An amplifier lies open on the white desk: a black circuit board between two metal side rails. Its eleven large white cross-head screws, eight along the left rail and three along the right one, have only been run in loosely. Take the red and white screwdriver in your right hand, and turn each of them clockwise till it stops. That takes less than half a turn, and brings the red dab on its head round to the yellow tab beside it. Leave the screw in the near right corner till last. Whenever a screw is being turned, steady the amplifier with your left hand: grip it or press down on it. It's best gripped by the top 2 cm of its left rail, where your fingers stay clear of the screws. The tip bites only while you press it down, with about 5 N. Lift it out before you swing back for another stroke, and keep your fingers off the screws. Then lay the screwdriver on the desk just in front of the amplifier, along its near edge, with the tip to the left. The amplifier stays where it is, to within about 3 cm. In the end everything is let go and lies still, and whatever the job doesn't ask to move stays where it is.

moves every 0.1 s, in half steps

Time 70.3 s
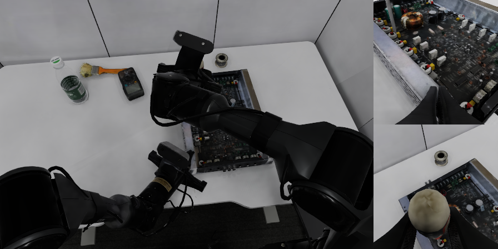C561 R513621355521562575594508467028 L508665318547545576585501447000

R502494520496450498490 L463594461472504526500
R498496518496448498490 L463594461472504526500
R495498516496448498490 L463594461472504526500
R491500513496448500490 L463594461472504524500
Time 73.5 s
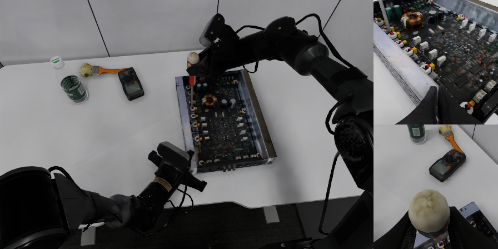C561 R508623359425561524534505594028 L508665318547545576585501447000

L463594463472504526500
L463594463472504524500
L463594461472504524500
R504500502 L465594461472504526500
R506500504 L463594461472504526500
R504508504498502500490 L463594461472504526500
R502514504 L463594461472504524500
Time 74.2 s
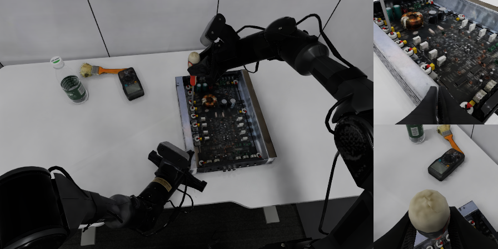C561 R509624360425561525535505594028 L508665318547545576585501447000

R502524500494500497490 L463594461472504524500
R504532498492498495490 L463594461472504526500
R507548493489498491490 L463594463472504526500
R511560487487498489490 L463594461472504526500
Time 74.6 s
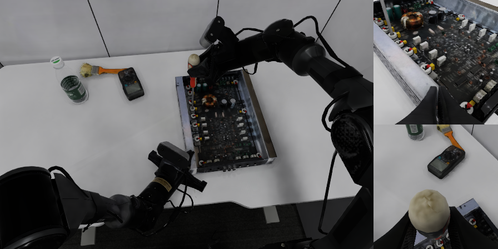C561 R509626361425562524535506594028 L508665318547545576585501447000

R505556490487514487490 L463594461472504524500
R499554490487528485490 L465594461472504524500
R497556492485542483490 L463594461472504526500
R493556487486544481490 L463594461472504526500
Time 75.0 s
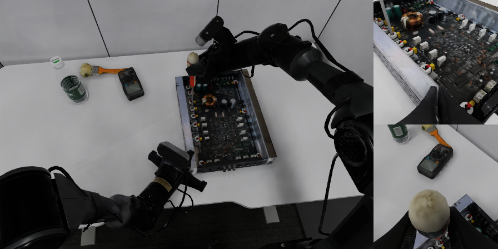C561 R508626362432564535551508586028 L508665318547545576585501447000

R495558486486546481490 L463594461472504526500
R497560486485546483490 L463594463472504524500
R502562482483542485490 L463594463472504524500
R506564482483540485490 L463594461472504526500
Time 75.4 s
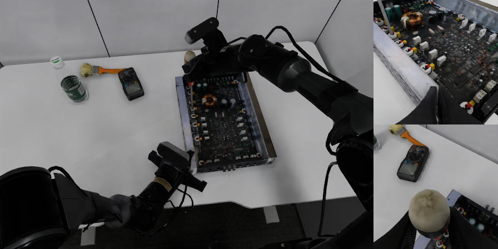C561 R507626364446567551573506568028 L508665318547545576585501447000

R508566481483536485490 L463594461472504526500
R510566479483534485490 L463594461472504526500
R514568477483532485490 L463594461472504524500
R518568477483530485490 L463594461472504524500
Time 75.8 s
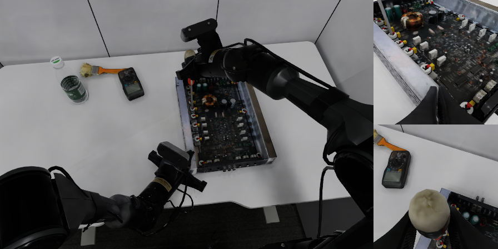C561 R508626365459568561586506551028 L508665318547545576585501447000

R520566478483530485490 L463594461472504526500
R520566478485532485490 L463594461472504526500
R522564480485536487490 L463594461472504526500
R522560480487538487490 L463594463472504524500
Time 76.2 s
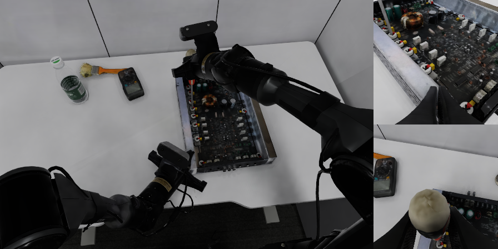C561 R509626365470567567593506536028 L508665318547545576585501447000

R522558480489544487490 L463594461472504524500
R520556480491548489490 L463594461472504526500
R518554475493552489490 L463594461472504526500
R518552475493556491490 L463594461472504526500
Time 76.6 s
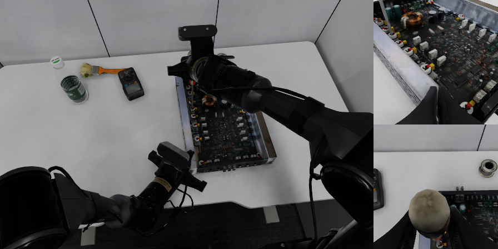C561 R510626365487566574599505513028 L508665318547545576585501447000

R516550473495556492490 L463594461472504524500
R515550469497556492490 L463594461472504524500
R509548467499556492490 L463594461472504526500
R505548464499554492490 L463594461472504526500
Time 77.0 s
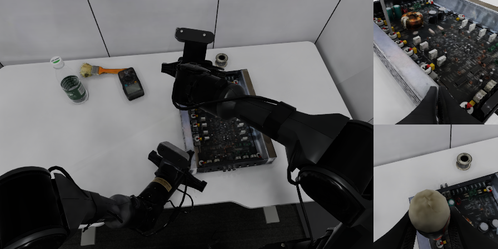C561 R511626363509564577599505484028 L508665318547545576585501447000

R502514478504536494490 L463594461472504526500
R499482492508518499490 L463594463472504526500
R499474494508506499490 L463594463472504524500
R499466494508502503490 L463594461472504524500
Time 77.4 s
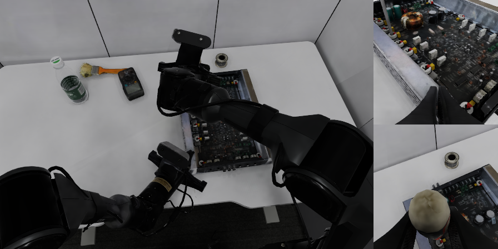C561 R512626361518562576596506473028 L508665318547545576585501447000

R499470494508502503490 L463594461472504524500
R500472496508500501490 L463594461472504526500
R500476498506500501490 L463594461472504526500
R500476498506500501490 L463594461472504526500
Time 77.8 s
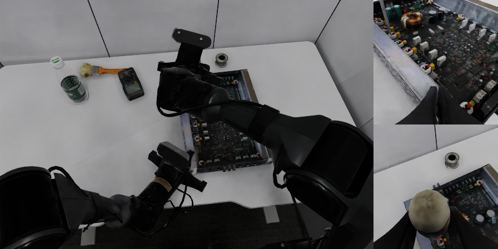C561 R511625361518562576596507472028 L508665318547545576585501447000

R500478498506500501490 L463594461472504524500
R500478498506500501490 L463594461472504524500
R500480498 L463594461472504526500
R502486500 L463594461472504526500
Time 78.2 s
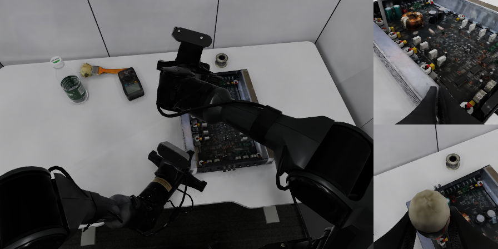C561 R511623360517561577596508473028 L508665318547545576585501447000

R502490502 L463594461472504526500
R502496502 L463594461472504524500
L463594461472504524500
L463594463472504526500
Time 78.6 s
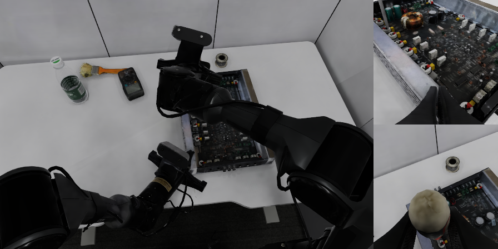C561 R511622361517560578596508473028 L508665318547545576585501447000

L463594463472504526500
L463594461472504526500
R500498504498484498490 L465594461472504524500
R499494508498470496490 L463594461472504524500
R495494510497456494490 L463594461472504526500
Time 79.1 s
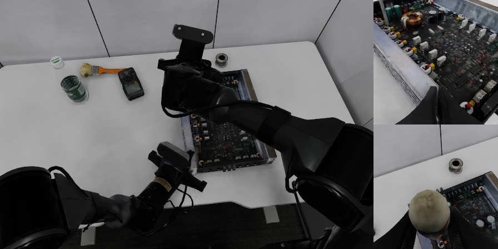C561 R511620361511560579598507481028 L508665318547545576585501447000

R495498514495452494490 L463594461472504526500
R495500514495450492490 L463594461472504526500
R491502511495450492490 L463594461472504524500
R489504509497450494490 L463594461472504524500
